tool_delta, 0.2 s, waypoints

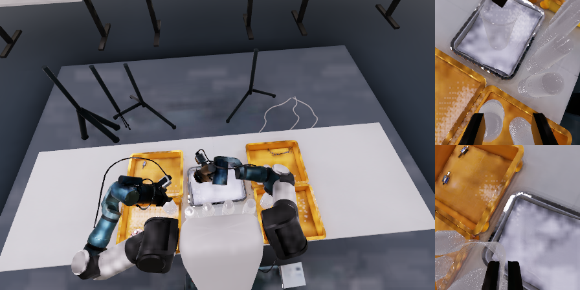R -110 1100 488, -42 86 29, 82 22 53, 8. L -271 1058 366, 51 82 24, 57 -11 -82, 48. Camera 1334, -2 85 52, 100 2 0

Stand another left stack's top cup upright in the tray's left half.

R496498505491498494497 L489506499504501513501
